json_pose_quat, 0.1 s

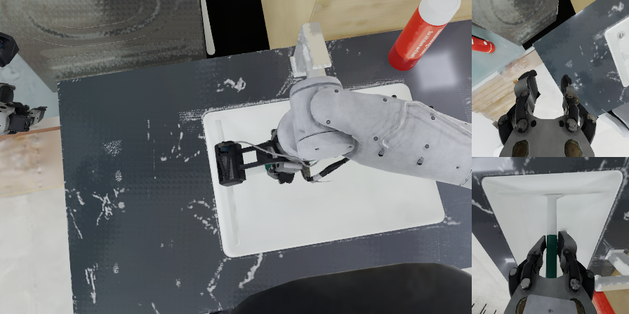R 403 -60 69, 2 22 -98, 100 -1 2, 22. L 528 331 199, 43 -26 -86, -50 -87 1, 44. Camera 188 41 928, 27 -4 -96, -16 -99 0
{"right": {"position": [0.403, -0.060, 0.069], "rotation": [0.070, -0.707, -0.699, -0.085], "gripper": 0.022}, "left": {"position": [0.528, 0.331, 0.199], "rotation": [0.071, 0.933, -0.249, 0.251], "gripper": 0.044}}

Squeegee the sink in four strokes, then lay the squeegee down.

{"right": {"position": [0.403, -0.049, 0.071], "rotation": [0.070, -0.704, -0.701, -0.086], "gripper": 0.000}, "left": {"gripper": 0.045}}
